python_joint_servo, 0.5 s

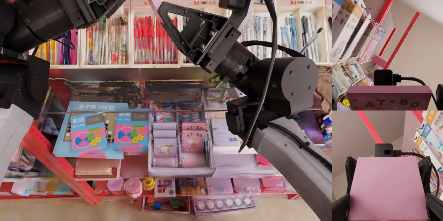R joints 20 80 68 61 -44 75, 293 2 538, 20 82 54, 86 12 -50, 73. L joints -7 80 91 24 61 -63, 314 45 578, 29 -91 28, -85 -12 51, 97. Camera 5 8 712, 57 -2 -82, -2 -100 1
right.servo_j([0.347, 1.401, 1.187, 1.072, -0.773, 1.312])
right.gripper.move(0.073)
left.servo_j([-0.126, 1.401, 1.588, 0.419, 1.057, -1.098])
left.gripper.move(0.097)

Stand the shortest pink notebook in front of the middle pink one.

right.gripper.move(0.067)
left.servo_j([-0.130, 1.401, 1.582, 0.435, 1.047, -1.100])
left.gripper.move(0.091)
